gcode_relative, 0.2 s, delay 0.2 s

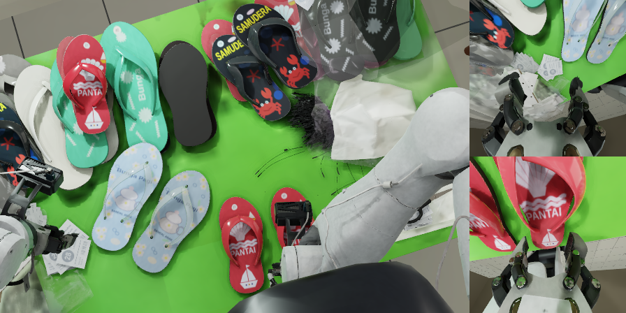R 148 -84 14, 0 0 -100, -22 -98 0, 76. L 337 339 139, 14 -10 -99, -60 -80 0, 88. Camera 217 28 1181, 15 -4 -99, -26 -96 0

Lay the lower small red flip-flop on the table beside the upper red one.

T1 G91 G1 X4.0 Y-3.6 Z33.4 A0.0 B0.0 C0.0 S77.2
T2 G91 G1 X0.0 Y0.0 Z0.0 A0.0 B0.0 C0.0 S88.9
